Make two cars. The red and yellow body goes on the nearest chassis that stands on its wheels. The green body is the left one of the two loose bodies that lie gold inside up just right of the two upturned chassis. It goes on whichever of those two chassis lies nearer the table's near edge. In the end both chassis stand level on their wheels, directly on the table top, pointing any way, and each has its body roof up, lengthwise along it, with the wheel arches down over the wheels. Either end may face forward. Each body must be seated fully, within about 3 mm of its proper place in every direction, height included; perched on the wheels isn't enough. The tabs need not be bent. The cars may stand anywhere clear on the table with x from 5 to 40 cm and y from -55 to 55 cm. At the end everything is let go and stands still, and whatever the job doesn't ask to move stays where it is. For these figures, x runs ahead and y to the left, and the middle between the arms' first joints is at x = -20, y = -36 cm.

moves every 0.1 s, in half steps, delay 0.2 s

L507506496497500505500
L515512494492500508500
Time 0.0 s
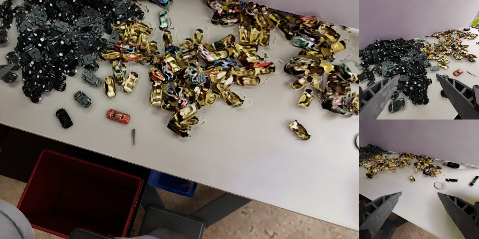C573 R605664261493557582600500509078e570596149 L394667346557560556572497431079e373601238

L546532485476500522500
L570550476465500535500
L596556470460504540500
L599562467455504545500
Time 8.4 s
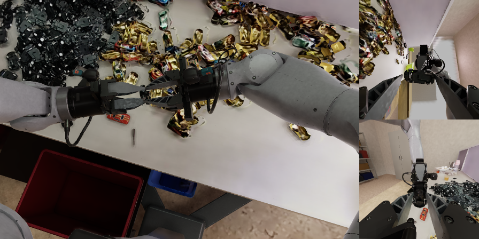C573 R481656316402519491491500600024e577596271 L484657315600500510500400500072e393587291

hold
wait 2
R502500502 L496500501
R505500503 L492500500
R525502500499502494490 L470506497507508503500
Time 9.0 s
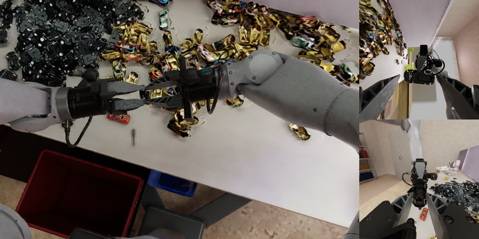C573 R481656316402519491491500600024e578596271 L484657315599500511500400500078e393587291

R543504498497506488490 L450512497512514506500e505488505
R561524488491516469490 L438526506529528512496e521490520
R569544478485524454490 L437536504543544519500
R573550469483528444490 L437540512550548521494
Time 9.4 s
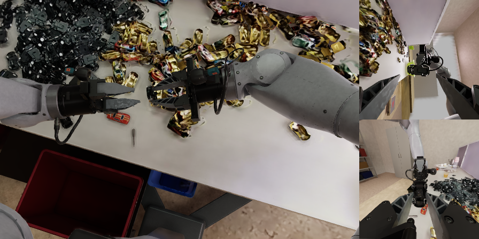C573 R487659316404527494495503600024e581592269 L477658314600501502501400492077e394586291

R570554467482530440490 L439540512552550519495
R568554464482528440490 L439542512552552519494
R567556462480528439490 L441540511550552519500
R563556463480528439490 L442538513550550519494
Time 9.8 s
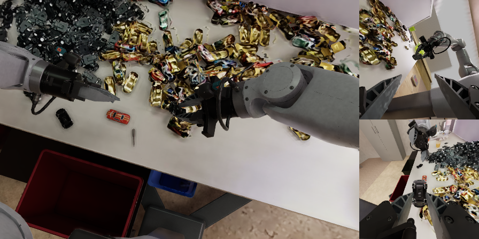C573 R501671310424564507520513597024e587578263 L464666314593520470505410456070e401585297

R561558463482528439490 L441538511552550519500e521482512
R559562462480528439490 L441534511552552519494
R559566460480526439490 L446530514551552517500
R540576468482520449490 L443530513552550519494
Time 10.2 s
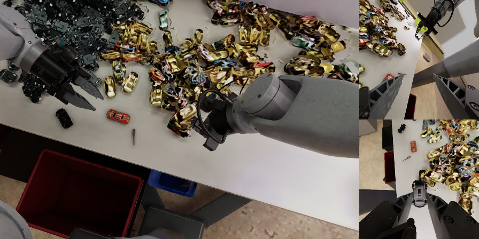C573 R517684304463593509549511587024e584571264 L451674315572547450492433426063e407583301

R525588476484516458490 L445530509550550519500
R504576489491508478490 L446528506547552518494
R485560497496502493490 L448528504547552518500
R490544500 L445526502547552518494
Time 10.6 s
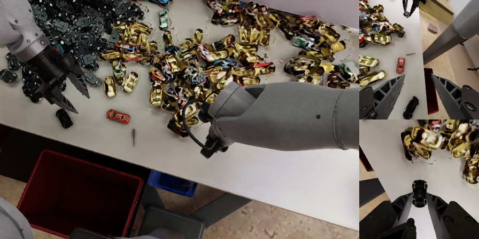C573 R526700299498600501564500577024e574576273 L438682318544576451468462413055e411573301

R493534497 L447526500547552518500
R497522497 L449528499547550518494e490452474
R499514496 L448530496547550518500e481464471
R499508496 L458542495542544513500
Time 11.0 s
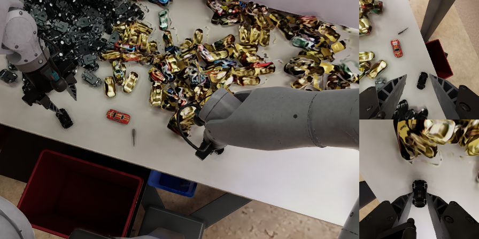C573 R525708300500600501565499576024e570583276 L426689321515595472438487422048e413562299

R499506496 L463552490533538511500
R497504497 L476540487516520507500
R498504498 L490526484503506503500
R500504498498500500518 L497512497
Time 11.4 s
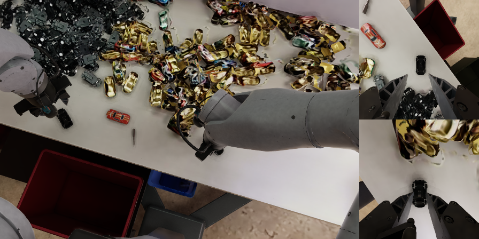C573 R525709299500600500565500576024e570584276 L417698322501600499418500443045e411559296

R500502498498500502518 L501504496
R500502498500498500512
Re495496503
hold
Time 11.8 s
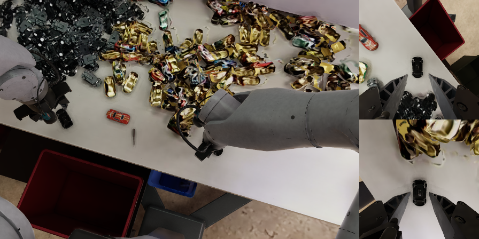C573 R524709299500600500564500576040e570585276 L416700320500600500417500444045e411561297

hold
hold
hold
hold
